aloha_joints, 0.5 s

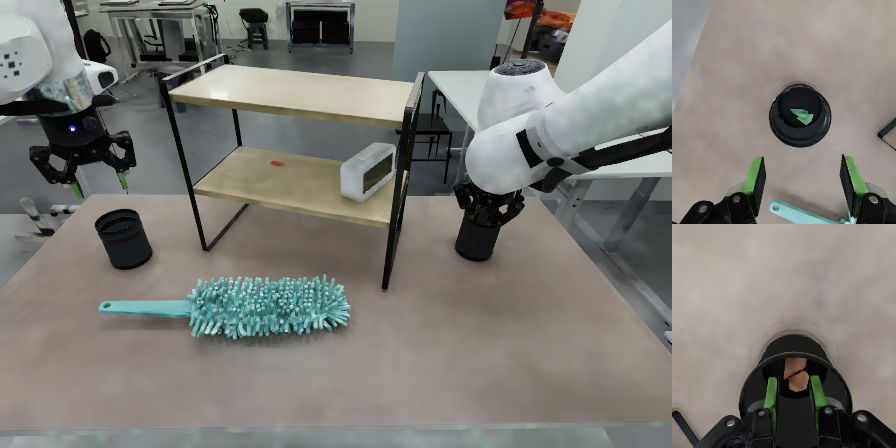R joints 9 1 0 -133 -16 141 68, 543 -342 212, 16 -15 -97, -69 -72 0, 30. L joints -18 -17 12 -134 13 127 -40, 502 386 324, 19 10 -98, 49 -87 0, 65. Camera -74 -9 674, 80 -3 -60, -3 -100 2
[-0.320, -0.303, 0.212, -2.332, 0.227, 2.210, -0.694, 0.75, 0.151, 0.018, 0.006, -2.316, -0.284, 2.469, 1.181, 0.34]

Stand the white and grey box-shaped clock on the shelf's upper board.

[-0.320, -0.303, 0.212, -2.332, 0.227, 2.210, -0.694, 0.75, 0.185, -0.140, 0.030, -2.305, -0.283, 2.306, 1.201, 0.40]
